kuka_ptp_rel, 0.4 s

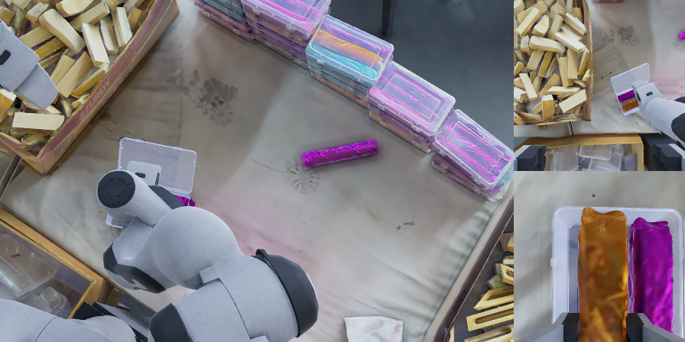R joints 52 61 12 -96 -30 156 19, 272 345 44, 5 2 -100, 93 36 5, 30. L joints 13 -25 30 -141 13 119 80, 299 529 481, 1 0 -100, -2 -100 0, 78. Camera 168 -11 1355, 23 15 -96, 54 -84 0

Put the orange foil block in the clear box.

R: PTP_REL {A1 -0.67, A2 0.80, A3 0.42, A4 1.83, A5 0.28, A6 -1.10, A7 -1.10}
R: GRIP(25.7)
